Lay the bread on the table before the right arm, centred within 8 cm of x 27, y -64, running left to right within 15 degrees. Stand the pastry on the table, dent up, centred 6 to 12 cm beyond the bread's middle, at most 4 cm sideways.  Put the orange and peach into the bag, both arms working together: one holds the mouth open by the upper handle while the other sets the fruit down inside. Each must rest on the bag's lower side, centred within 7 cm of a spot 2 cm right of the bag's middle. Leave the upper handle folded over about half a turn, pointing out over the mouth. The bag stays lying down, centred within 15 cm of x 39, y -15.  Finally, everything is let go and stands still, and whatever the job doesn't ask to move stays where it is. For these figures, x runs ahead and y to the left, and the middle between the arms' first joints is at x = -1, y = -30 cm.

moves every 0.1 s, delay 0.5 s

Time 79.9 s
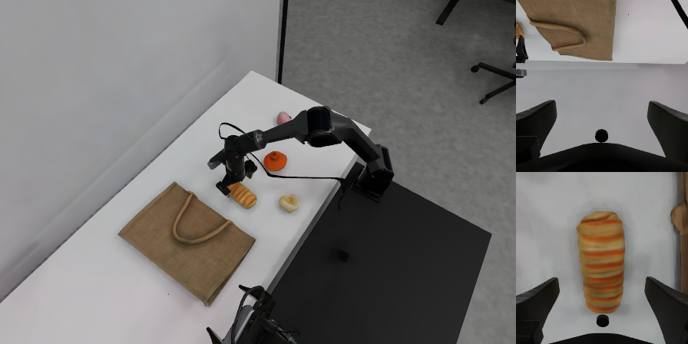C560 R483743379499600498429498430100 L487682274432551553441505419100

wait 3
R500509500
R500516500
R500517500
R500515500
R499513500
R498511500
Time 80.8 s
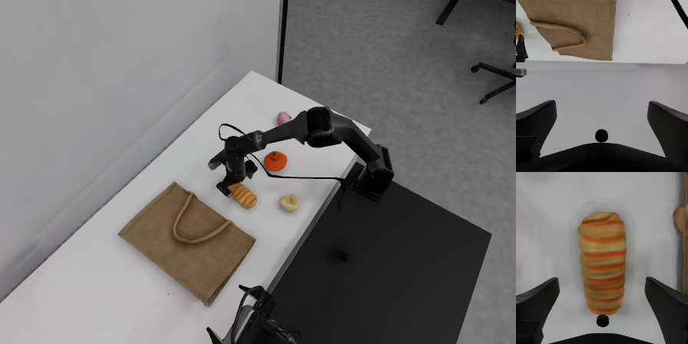C560 R483744379500600499429499430100 L487682274432551553441505419100

R499509500
R499508500
R499508499
R499508500
R500508500
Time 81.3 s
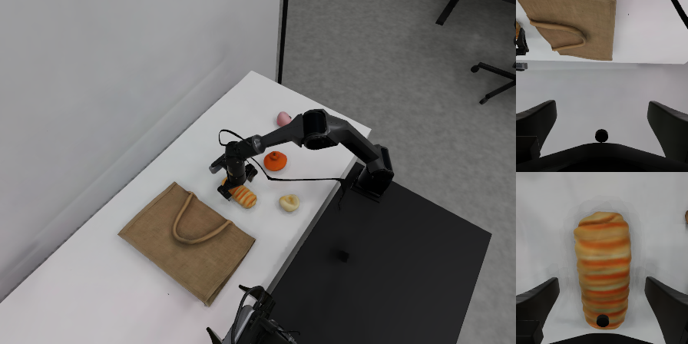C560 R483750379500600499429499430100 L487682274432551553441505419100

R500505500
hold
hold
hold
hold
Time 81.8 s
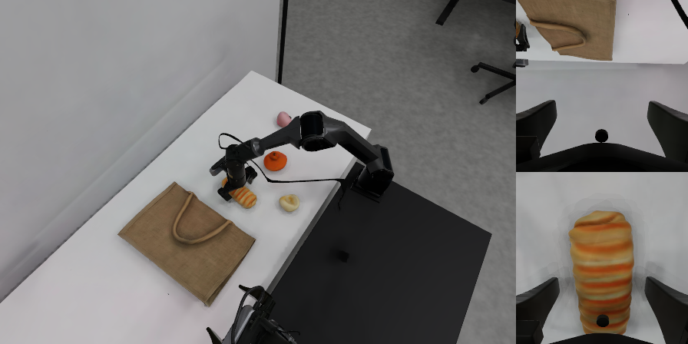C560 R483754379500600499429499430100 L487682274432551553441505419100

R500499500501500500460
R500499500501500500460
R500499500500500500464
R500499500500500500482
R500499500500500500492
R500499500500500500493
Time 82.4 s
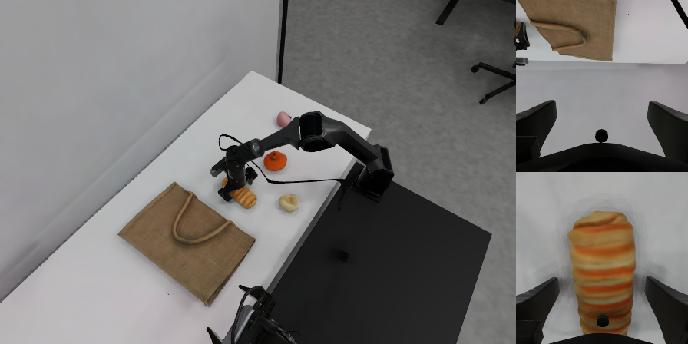C560 R483755379500600499429499430093 L487682274432551553441505419100

R500499500500500500493
hold
R500486500500500499506
R501473500
R507457505500493500500
R512444509500487501500
R520449513500480501500
R527461518500478500500
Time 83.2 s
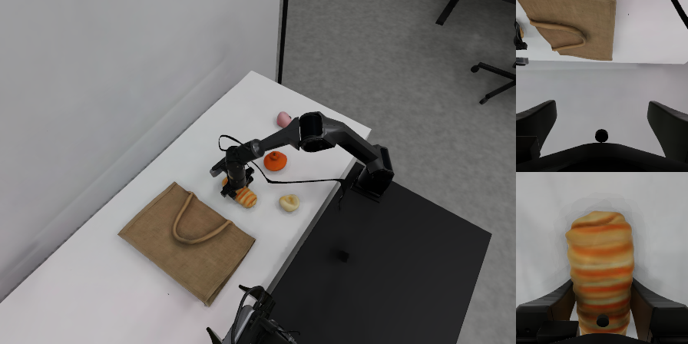C560 R483755379500600499429500430056 L487682274432551553441505419100

R531474520501476499500
R532480520501476499500
R530483520501475501500
R529483521501475502500
R527484522501475503500
